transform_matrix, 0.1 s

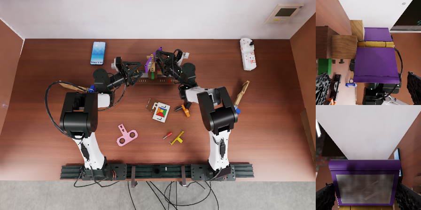R 527 2 168, 69 72 2, 2 1 -100, 63. L 462 94 159, 49 -87 -1, 1 -1 100, 87. Camera 38 5 903, 31 0 -95, 0 -100 0
right matrix: 0.722 0.016 0.692 0.527 -0.692 0.012 0.722 0.002 0.003 -1.000 0.020 0.168; gripper: 0.063
left matrix: 0.871 0.010 0.491 0.462 0.492 -0.010 -0.871 0.094 -0.003 1.000 -0.013 0.159; gripper: 0.087

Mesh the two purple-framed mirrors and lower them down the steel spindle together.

right matrix: 0.727 0.016 0.686 0.525 -0.686 0.014 0.727 0.004 0.002 -1.000 0.021 0.169; gripper: 0.022
left matrix: 0.876 -0.006 0.483 0.456 0.483 -0.007 -0.876 0.102 0.009 1.000 -0.003 0.166; gripper: 0.088
